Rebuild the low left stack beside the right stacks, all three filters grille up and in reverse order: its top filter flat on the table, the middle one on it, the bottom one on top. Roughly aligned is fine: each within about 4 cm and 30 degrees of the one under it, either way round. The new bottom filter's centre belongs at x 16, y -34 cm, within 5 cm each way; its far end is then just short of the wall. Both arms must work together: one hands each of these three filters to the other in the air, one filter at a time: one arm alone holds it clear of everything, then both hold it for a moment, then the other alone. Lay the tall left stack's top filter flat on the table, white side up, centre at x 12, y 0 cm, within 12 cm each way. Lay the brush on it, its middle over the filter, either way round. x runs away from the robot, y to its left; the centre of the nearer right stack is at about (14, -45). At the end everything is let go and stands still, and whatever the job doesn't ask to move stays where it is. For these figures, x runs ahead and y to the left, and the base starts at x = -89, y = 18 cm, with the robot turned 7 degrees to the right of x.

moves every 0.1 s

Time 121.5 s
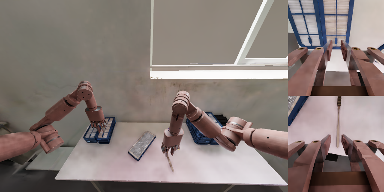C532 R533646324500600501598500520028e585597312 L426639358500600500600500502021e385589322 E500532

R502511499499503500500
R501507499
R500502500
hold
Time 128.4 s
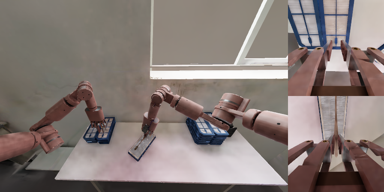C532 R500646355484598515420478557008e573573318 L426640358500600500600500502021e385589322 E500532

R496521502503500503493 L499510499
R497520501503500502493 L498516498
R499517500502500501493 L499521499500501500500
R500511500 L499516499
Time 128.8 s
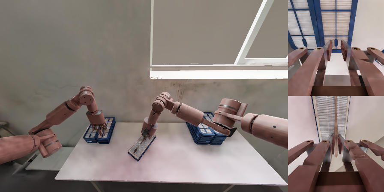C532 R499653355481596519421474556008e575579317 L426646357500600500600500502021e384593320 E500532

R501506500 L499510499
R500503500500500500515 L500504500500500501479
R500501500500500500515 L500501499500500501479
R500500500500500500511 L500500500500500500490
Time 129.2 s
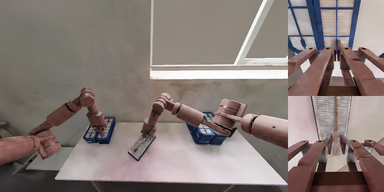C532 R499655355481596519421473556020e575580317 L425648357499600500600501502002e384593319 E500532

hold
hold
hold
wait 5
R500495500 L503496498
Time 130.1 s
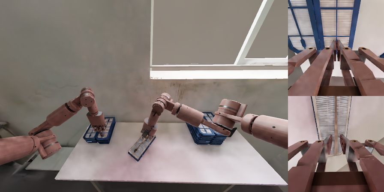C532 R499655355481596519421474556021e575579317 L425648357499600500600501502002e384593319 E500532

R500490500 L506492497
R500479500 L516488495500503499499
R500469500 L524485492500506499499
R500457500500502500500 L535488490500514500499
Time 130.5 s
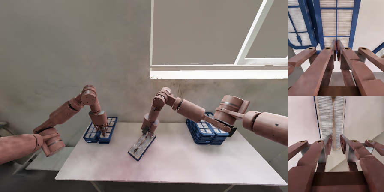C532 R499644355482597518422474557021e575575319 L433643354499600500600501494002e390591321 E500532

R501449500499503500500 L544491489500521500499
R507458495497510500500 L545494489500528500499
R513469490495518499500 L543497489500534500499
R519483485493526498500 L541498489500536500499
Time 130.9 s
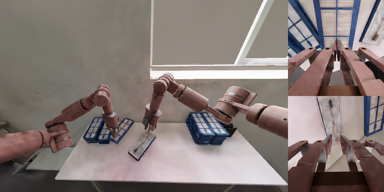C532 R504628352487598516436479574021e574566320 L452641349499600500586500449002e402586324 E500532

R525493482491533497500 L540498490500537500499
R526497480491533497500 L540498490500537500499
R525498480491533497500 L540498490501536500499
R522499483492528498500 L539499490501536499499e532492495
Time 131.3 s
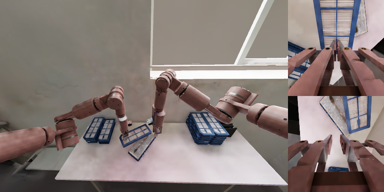C532 R514626344497600507476493597021e574566321 L468641345499600500550501414002e413580325 E500532

R518500486493523498500e502512499 L538499490500535500499e533493493
R511510492495515499500e501516498 L532499490499528500499
R505519495498507500500 L526499493500523500499
R503517497499503499500 L517499496500515500499
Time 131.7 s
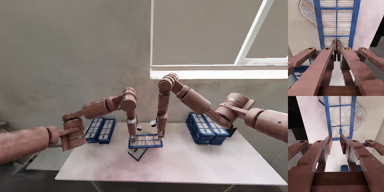C532 R520631340500600500501500600021e576572320 L482640341499600500504500400002e425576322 E500532

R501513499 L510499497500509500499e513504493
R500507500 L504500499500504500499e508507494
R500502500 L503501498
hold
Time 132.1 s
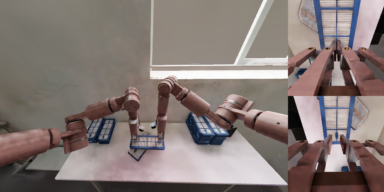C532 R520633340500600499502501600021e576574320 L484640341499600500498500400002e428577320 E500532

hold
hold
R500505500
R500510500
R500515501
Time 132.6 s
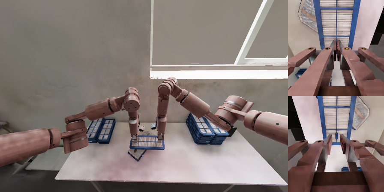C532 R520636340500600500502500600021e576575320 L484640341499600500498500400002e428577320 E500532

R500519501
R500515500
R500509499
R500504499500500500479
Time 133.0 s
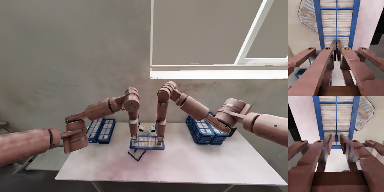C532 R520641340500600500502500600015e577578319 L484640341499600500498500400002e428577320 E500532

R500501500500500500479
R500501500500500500490
hold
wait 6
L499500500500500500521
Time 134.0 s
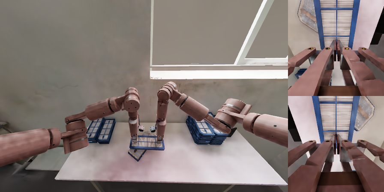C532 R520642340500600500502500600002e577578319 L484640341499600500498500400004e428577320 E500532

L500500500500500500521
L500500500500500500516
hold
hold
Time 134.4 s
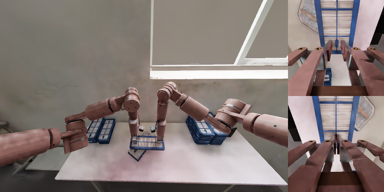C532 R520642340500600500501500600002e577578319 L484640341499600500498500400021e428577320 E500532

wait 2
L498495500
L495491500
R504500501500504500499 L487485502500496500500
R507500502500508500499 L480480504500492500500
